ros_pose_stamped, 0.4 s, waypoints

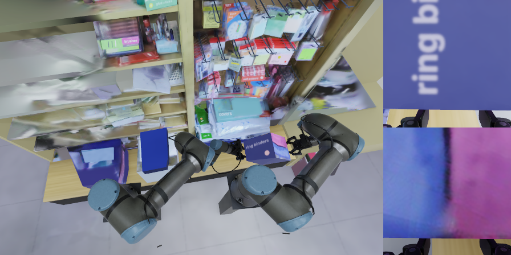R 328 -738 427, 2 78 -62, 100 -1 3, 60. L 335 -451 399, -5 -79 -61, -100 6 1, 60. Camera -154 -39 1804, 47 -2 -88, -9 -100 -2
right_pose: {position: {x: 0.3284, y: -0.7381, z: 0.4267}, orientation: {x: -0.634, y: -0.639, z: -0.317, w: 0.298}}
right_gripper: {position: 0.0602}
left_pose: {position: {x: 0.3351, y: -0.4506, z: 0.3987}, orientation: {x: 0.617, y: -0.650, z: 0.302, w: 0.325}}
left_gripper: {position: 0.0604}

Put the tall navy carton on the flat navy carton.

right_pose: {position: {x: 0.3261, y: -0.7315, z: 0.4454}, orientation: {x: -0.630, y: -0.641, z: -0.319, w: 0.302}}
left_pose: {position: {x: 0.3365, y: -0.4465, z: 0.4186}, orientation: {x: 0.623, y: -0.647, z: 0.303, w: 0.317}}
left_gripper: {position: 0.0596}
